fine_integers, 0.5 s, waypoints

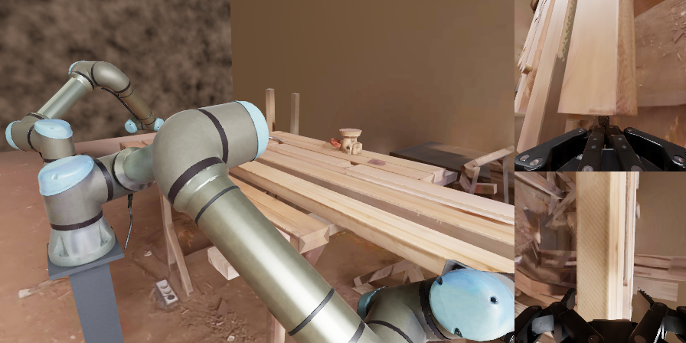R 624 -1028 72, 92 -2 -39, 39 4 92, 88. L 653 748 -42, 63 -39 -67, -75 -10 -65, 0. Camera -16 -1124 463, 52 78 -34, 83 -56 0
62433,-102750,7164,14719,15086,9437,8760,65250,74830,-4244,-18520,19525,-11571,49

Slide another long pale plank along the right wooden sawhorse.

62377,-102839,6656,14704,15079,9430,8740,65269,75117,-4575,-18501,19531,-11617,0
